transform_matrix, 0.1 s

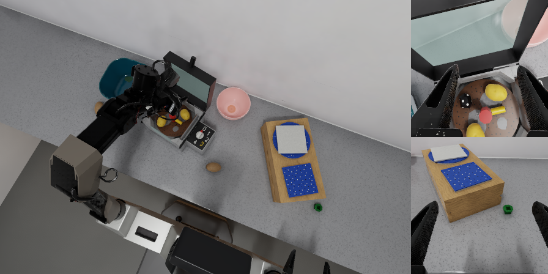R 131 -337 205, 99 4 -11, 4 -100 -1, 100. L 464 240 267, 72 -30 -63, -42 -91 -5, 62. Camera 204 38 907, 22 9 -97, 38 -92 0
right matrix: 0.114 0.039 0.993 0.131 -0.001 -0.999 0.039 -0.337 0.994 -0.005 -0.114 0.205; gripper: 0.100
left matrix: 0.558 -0.421 0.715 0.464 -0.300 -0.906 -0.299 0.240 0.774 -0.047 -0.632 0.267; gripper: 0.062

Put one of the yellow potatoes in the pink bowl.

left matrix: 0.609 -0.519 0.600 0.452 -0.406 -0.854 -0.326 0.243 0.681 -0.044 -0.731 0.233; gripper: 0.063
